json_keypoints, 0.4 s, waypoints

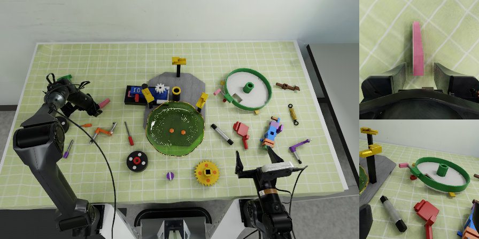R 181 -283 161, 97 4 -24, 8 -99 14, 102. L 439 326 17, 16 -20 -97, -78 -63 0, 41. Camera -3 1 868, 41 -4 -91, -4 -100 3
{"right": {"points": [64.2, -287.8, 190.1, 175.9, -223.0, 152.5, 185.2, -343.0, 169.8]}, "left": {"points": [420.0, 350.5, 133.2, 415.7, 307.1, 17.4, 462.8, 345.3, 17.2]}}

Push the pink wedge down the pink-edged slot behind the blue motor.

{"right": {"points": [64.2, -287.8, 190.1, 175.9, -223.1, 152.4, 185.2, -343.0, 170.0]}, "left": {"points": [420.0, 350.3, 132.6, 431.9, 319.5, 16.8, 447.4, 332.1, 16.7]}}
